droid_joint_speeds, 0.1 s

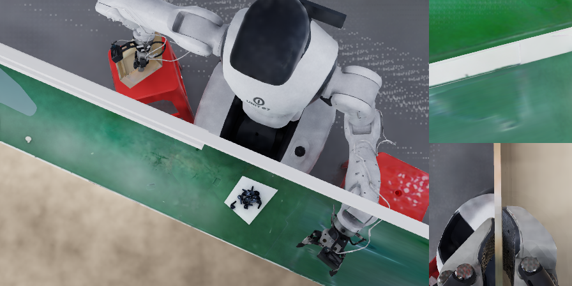R joints -96 -1 -3 -92 45 -36 -33, 8 -512 -90, 49 1 -87, -74 -54 -41, 4. L joints 89 -76 -112 -117 57 -25 -64, 454 349 176, 78 -21 -58, -25 -97 1, 120. Camera 628 81 1905, -22 -10 -97, -40 92 0

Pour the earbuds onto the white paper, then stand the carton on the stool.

[0.05, -1.28, 0.11, 0.77, 0.12, 1.18, -1.15, 0.99, 0.00, 0.00, 0.00, 0.00, 0.00, 0.00, 0.00, 0.00]
